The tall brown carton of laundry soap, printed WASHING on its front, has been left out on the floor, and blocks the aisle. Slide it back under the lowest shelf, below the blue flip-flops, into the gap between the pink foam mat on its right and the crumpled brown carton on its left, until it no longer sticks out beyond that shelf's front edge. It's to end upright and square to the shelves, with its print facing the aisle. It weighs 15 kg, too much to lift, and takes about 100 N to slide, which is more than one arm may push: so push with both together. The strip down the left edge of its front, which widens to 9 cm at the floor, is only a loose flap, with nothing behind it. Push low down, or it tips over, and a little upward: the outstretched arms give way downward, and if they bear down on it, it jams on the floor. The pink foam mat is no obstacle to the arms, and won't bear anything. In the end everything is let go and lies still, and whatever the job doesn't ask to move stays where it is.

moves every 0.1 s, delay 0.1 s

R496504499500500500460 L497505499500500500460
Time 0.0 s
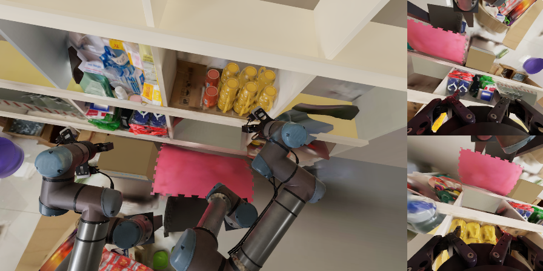C570 R569701332492587548401498488087 L400705307493590543401499486088

R492509499500500500460 L494510499500500500460
R488513498500500500460 L491515498501500499460
R485515498 L489518498
R484517497501499500460 L488519498501500499460
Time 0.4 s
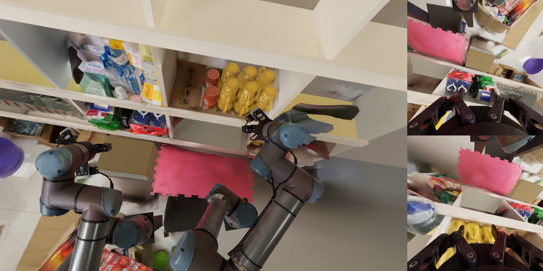C570 R568702332492587548401497488072 L399707306492590543401499485073

R483517497501499500460 L487520497501500499460
R483518497501499500460 L487520497501500499460
R483517497501499500460 L488520497501500499460
R483517497501500499466 L488520497501500499466
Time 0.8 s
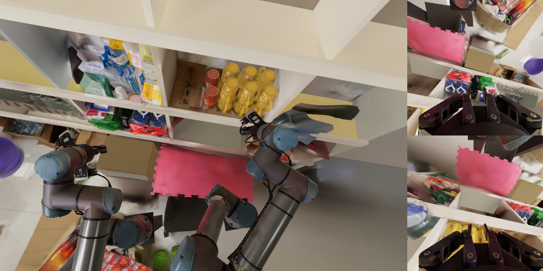C570 R564707331492587548401498487026 L396712306493590544401500485027

R483518497500500499481 L488520498501500499480
R483518497500500499492 L488521498501500499492
R483518497500499500493 L488521498501500499493
R484518497 L488522498
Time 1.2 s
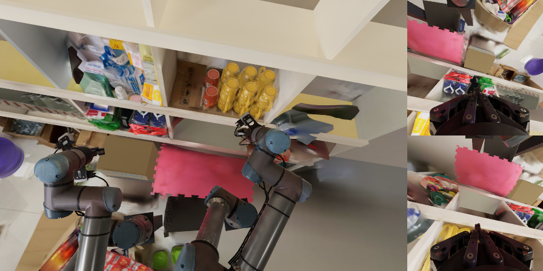C570 R560711331492587549401498487000 L393716305494589545401501485001

R484518496 L488522498
R484518496 L487522498501500499500
R484518496 L488521498
R484518497501500499500 L488521498501499498500
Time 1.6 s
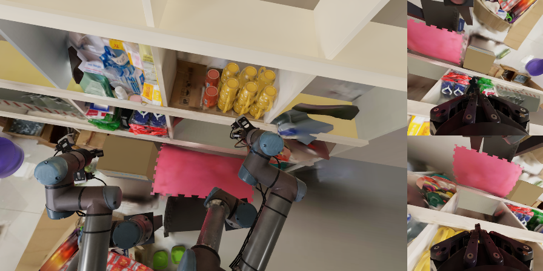C570 R557715330491587549401498486000 L390721305494589545401501485000

R483518497 L488521498
R483518497 L488521498
R483518497 L488522498
R484518496 L488522498
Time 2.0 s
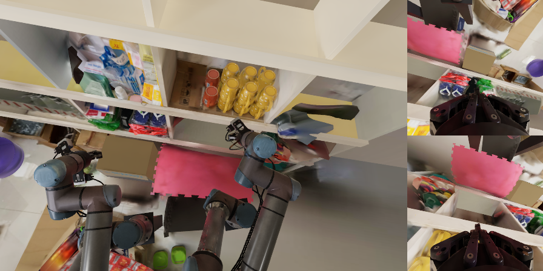C570 R552720329492587549401499486000 L387727304495589546401503484000

R484518496501499500500 L488522498501500499500
R484519496 L488522498
R484518496 L489521498
R484518497 L489521498
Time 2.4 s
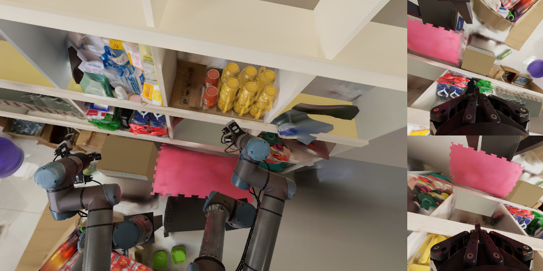C570 R549724328492587549401499486000 L384732304496589546401503484000

R484518497 L489521498501500499500
R484518497 L489522498
R484519496 L489522498
R484520496501499500500 L488522498501500498500
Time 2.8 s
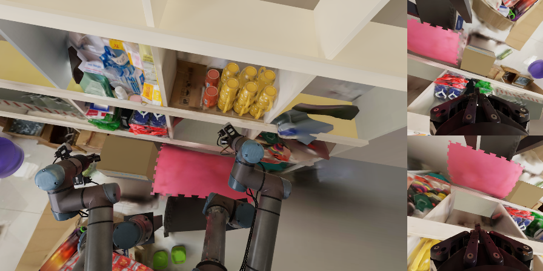C570 R545728328492586550401499485000 L381737303496588547401504484000

R484520496 L488522498
R484520496 L488522498
R485519496 L489522498
R485519496 L489522498
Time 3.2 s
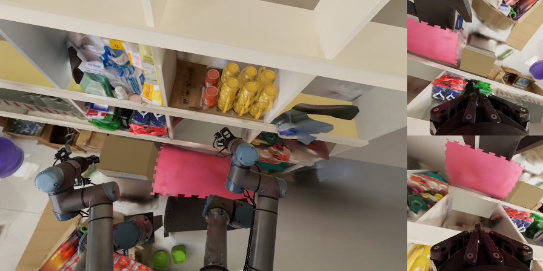C570 R541733327491586550401499485000 L378743302497588547401505484000

R485519496 L490522498501500499500
R485519497 L489522498
R484519497 L489522498
R484519496500499499500 L489522498501500499500
